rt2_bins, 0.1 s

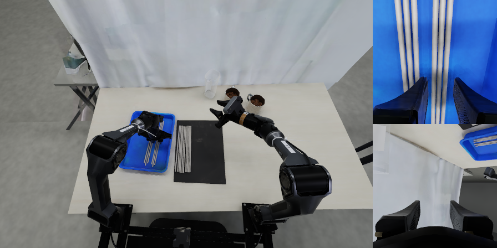R 419 -132 240, 64 68 -36, -75 66 -9, 44. L 351 153 30, -2 1 -100, -12 -99 0, 30. Camera -39 -18 928, 48 2 -88, 0 -100 -2

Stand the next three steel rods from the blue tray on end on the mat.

0 128 128 128 128 128 128 142 128 128 126 128 128 128 176
